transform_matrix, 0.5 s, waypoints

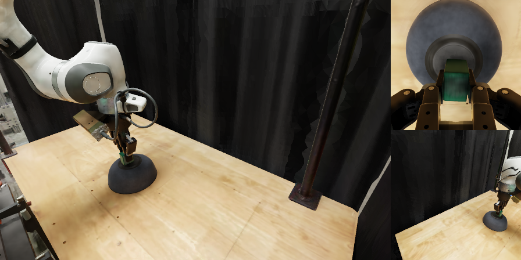R 500 39 96, -1 -1 -100, 2 -100 1, 28. Camera 296 -504 489, 61 63 -49, 71 -70 -2
matrix: 1.000 0.016 -0.012 0.500 0.016 -1.000 -0.007 0.039 -0.012 0.006 -1.000 0.096; gripper: 0.028

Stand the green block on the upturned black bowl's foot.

matrix: 1.000 0.016 0.003 0.510 0.016 -1.000 0.002 0.044 0.003 -0.002 -1.000 0.091; gripper: 0.000
